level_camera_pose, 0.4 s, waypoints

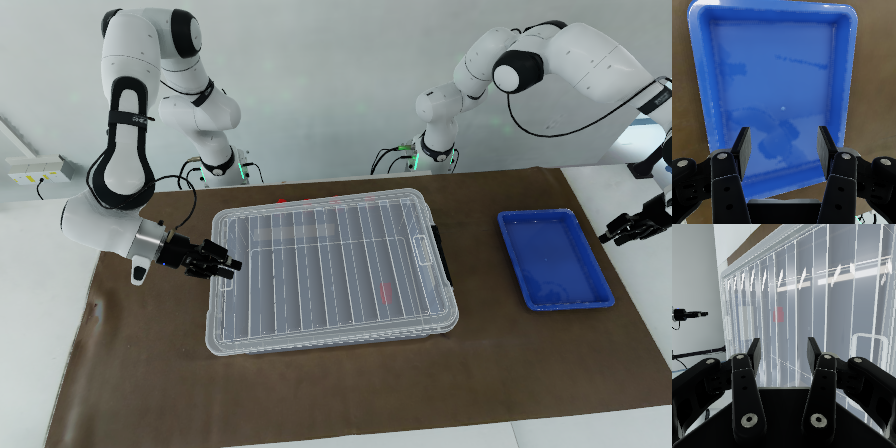R -240 788 374, 83 55 -8, -55 83 -4, 49. L 719 843 485, -34 94 -3, -94 -34 -4, 55. Camera 1036, 0 84 54, 100 0 0
R440697343583555492445583496049 L680711371466594497406466496055

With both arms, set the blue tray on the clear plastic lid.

R481696349541591497410540485054 L696735367488599499401488495056
